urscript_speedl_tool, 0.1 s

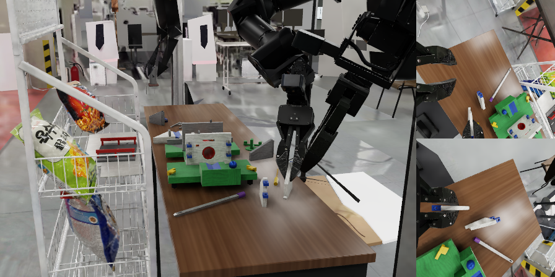R 188 379 967, -17 86 -48, -94 0 34, 9. L 181 275 769, -40 91 13, 32 1 95, 29. Camera 438, 0 29 96, 100 0 0

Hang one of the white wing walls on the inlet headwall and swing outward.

speedl(in_tool([0.025, 0.003, -0.020, -0.03, 0.04, -0.02]), a=5) # right
rq_move(255) # right
speedl(in_tool([0.000, 0.000, 0.000, 0.00, 0.00, 0.00]), a=5) # left
rq_move(175) # left
